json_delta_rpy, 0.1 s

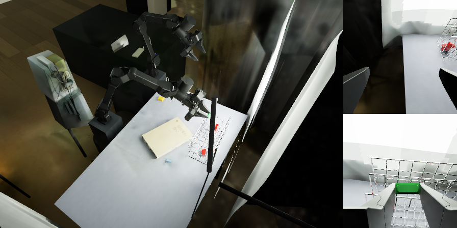R 555 -33 184, 93 7 -37, 10 -99 6, 23. L 352 255 291, 78 0 -63, 0 -100 0, 86. Camera 787 -735 1033, -35 54 -76, 84 53 0

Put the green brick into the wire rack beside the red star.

{"right": {"position": {"x": 3.8, "y": 0.0, "z": -3.5}, "rotation": {"roll": 0.3, "pitch": -0.5, "yaw": -0.2}, "grip": 0.00}}
